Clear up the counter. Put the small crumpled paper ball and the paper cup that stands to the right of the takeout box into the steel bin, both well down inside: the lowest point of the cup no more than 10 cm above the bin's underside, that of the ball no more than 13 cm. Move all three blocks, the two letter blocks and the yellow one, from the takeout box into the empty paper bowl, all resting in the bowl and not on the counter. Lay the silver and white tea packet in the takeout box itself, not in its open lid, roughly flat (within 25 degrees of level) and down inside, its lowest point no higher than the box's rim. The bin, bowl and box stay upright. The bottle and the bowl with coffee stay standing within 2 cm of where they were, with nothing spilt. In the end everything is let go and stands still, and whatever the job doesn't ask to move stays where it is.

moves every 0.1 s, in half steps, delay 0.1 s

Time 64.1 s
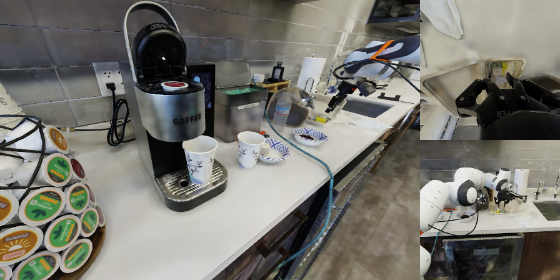C529 R671577477485597520420501440048e674501344

R497500501
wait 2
R496506502
R493512503
R492522505
R493530508502496501500
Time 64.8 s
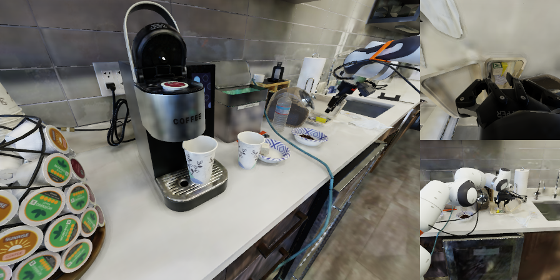C529 R671578477485597520420500440048e674502344

R492536509503494502500
R493538512503494502500
R493538515505494503500
R496536519506494501500
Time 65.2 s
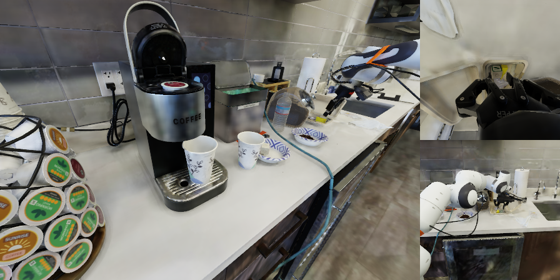C529 R670583476484597519421499439048e674505345

R496524519508496502500
R497514517506496501500
R496504514506498501500
R497498512506498501500
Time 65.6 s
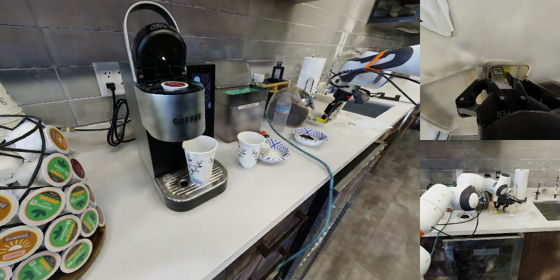C529 R669587477483597519422499438048e675508345

R498498511504498500460
R499498509504498500460
R498500508504498500460
R499500506504498500465
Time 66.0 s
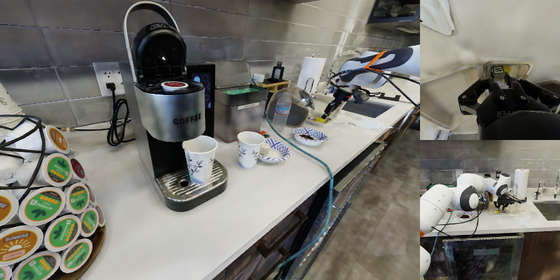C529 R669587478483597520422499438034e675508346

R497504505504498500468
R497502505504498500468
R497502505504498500468
R497502505
R498486503
R499472502
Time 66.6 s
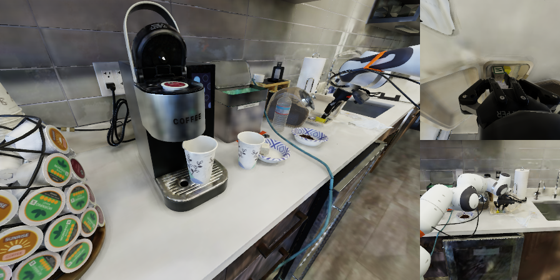C529 R669587478483596520422499438033e675508346

R500446493
R499422483
R499400460
R497392431
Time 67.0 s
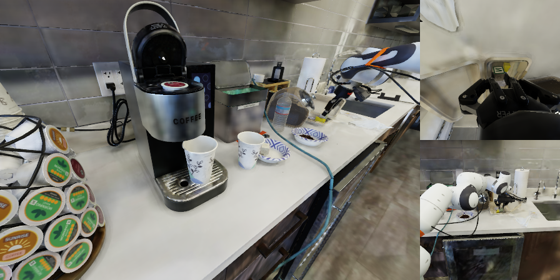C529 R669581479483596523422501438033e675505345

R486402396
R474414368
R458440340
R446460318
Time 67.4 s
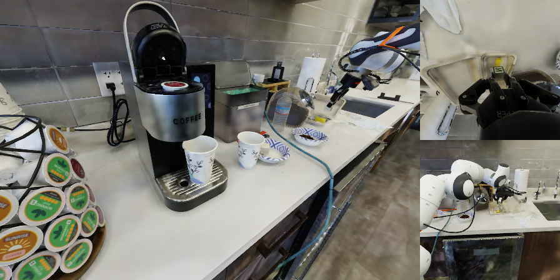C529 R666567472481595523422500437033e673489338

R463480345
R484494379
R507500418
R520502447
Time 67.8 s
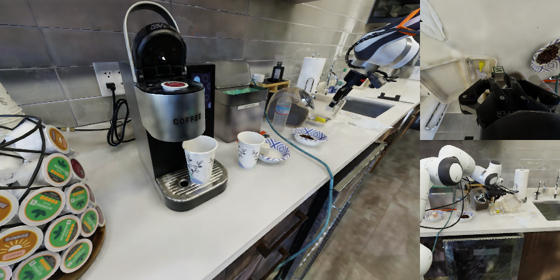C529 R658563457481596522423499436033e669473327

R521502466
R515500474
R512496477
R511494478
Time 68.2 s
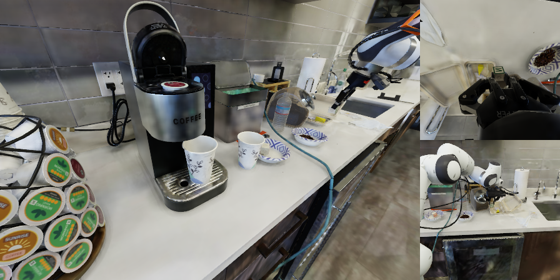C529 R660564454481596521422498437033e669471325

R510494480
R510494480
R510494480
R510494480
R510494480
R508494479
R507498481
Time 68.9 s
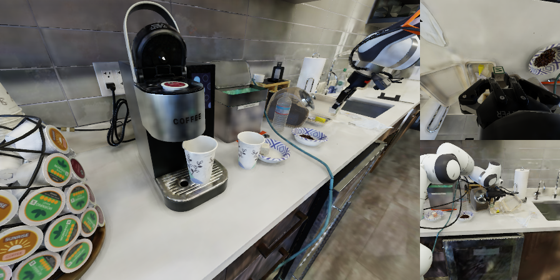C529 R660564453481596522422499437033e669470324

R504500486
R502502492
R503504495
R504506498
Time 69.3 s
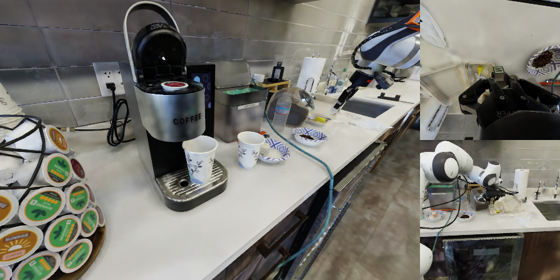C529 R660563452482596522422500437033e669468322

R503506499
R503506499
R503504499
R503504499
R503504499
R503504499
R503504499
R503504499
hold
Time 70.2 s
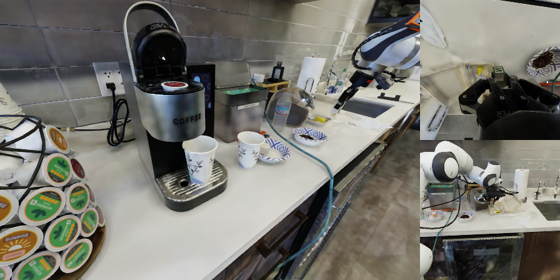C529 R661563451482596522422500437033e669468322

hold
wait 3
R476502478
R450504456
R411504419500498500490
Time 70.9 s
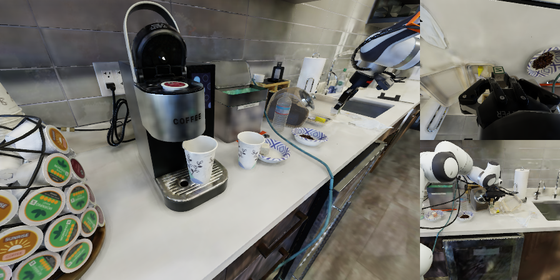C529 R660564451483596522423500437033e669467321

R383502388499498502490
R364498369497488501490
R356496360499478502490
R355492364499464502490
